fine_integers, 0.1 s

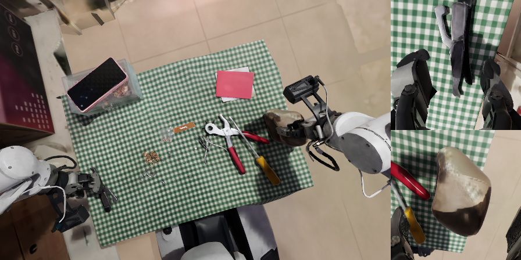R 337 -352 115, 26 5 -96, 16 -99 -1, 118. L 316 292 59, -45 -15 -88, -17 98 -8, 55. Camera 374 -71 683, 3 0 -100, -29 -96 -1
33726,-35215,11476,-30744,-2490,-4115,11766,31600,29194,5860,2036,-26488,1577,5483

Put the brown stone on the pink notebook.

33040,-35436,11394,-30909,-2120,-3845,11844,31585,29180,5858,2043,-26489,1591,5470
